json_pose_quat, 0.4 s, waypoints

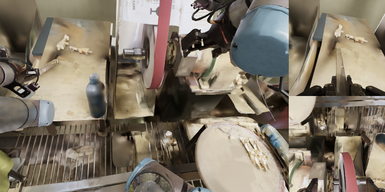R 367 -245 443, 48 2 -88, -2 100 1, 88. L 551 324 166, 72 -10 -68, 1 -99 15, 21. Camera -6 5 722, 60 -20 -77, -12 -98 15
{"right": {"position": [0.367, -0.245, 0.443], "rotation": [0.246, -0.009, 0.969, 0.006], "gripper": 0.088}, "left": {"position": [0.551, 0.324, 0.166], "rotation": [0.067, 0.917, 0.032, 0.393], "gripper": 0.021}}

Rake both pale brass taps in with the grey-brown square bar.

{"right": {"position": [0.360, -0.213, 0.463], "rotation": [0.247, -0.012, 0.969, 0.004]}, "left": {"position": [0.546, 0.324, 0.131], "rotation": [0.050, 0.911, -0.012, 0.410], "gripper": 0.000}}
